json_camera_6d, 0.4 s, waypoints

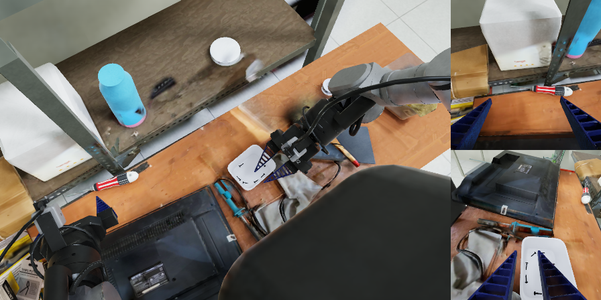R 91 61 873, -70 66 28, -66 -74 13, 33. L -325 129 761, -37 -51 78, 90 -40 16, 103. Camera 922, 0 -34 -94
{"right": {"position": [0.091, 0.061, 0.873], "rotation": [-0.293, 0.092, -0.952, -0.655, -0.744, 0.130], "gripper": 0.033}, "left": {"position": [-0.325, 0.129, 0.761], "rotation": [-0.226, -0.759, -0.610, 0.901, -0.401, 0.165], "gripper": 0.103}}

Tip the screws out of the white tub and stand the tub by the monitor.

{"right": {"position": [0.094, 0.077, 0.911], "rotation": [-0.290, 0.080, -0.954, -0.655, -0.743, 0.137], "gripper": 0.034}, "left": {"position": [-0.325, 0.129, 0.761], "rotation": [-0.226, -0.759, -0.610, 0.901, -0.401, 0.165], "gripper": 0.103}}
